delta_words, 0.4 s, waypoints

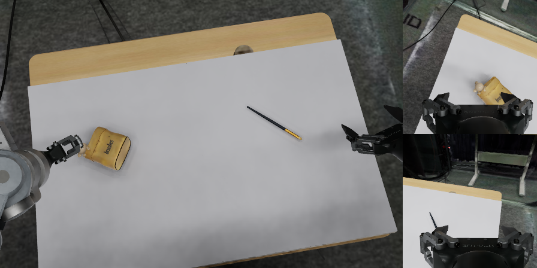R 341 988 387, -35 59 73, 91 2 42, 102. L -295 993 305, 2 90 44, 88 -23 42, 102. Camera 1137, 0 94 33, 100 0 0

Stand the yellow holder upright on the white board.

L right 23 down 2 away 30 tipnear 19 ccw 18 tipright 12
